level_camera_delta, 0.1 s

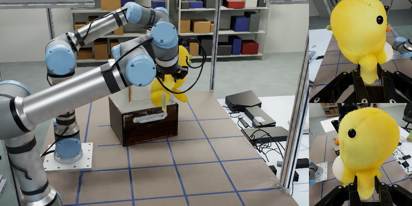R 56 412 1133, 10 70 70, 99 2 -16, 40. L 48 416 1272, 5 57 -82, -100 2 -5, 41. Camera 988, 0 41 91, 100 0 0

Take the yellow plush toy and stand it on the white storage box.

R500500500500500500463 L500499498499501500460
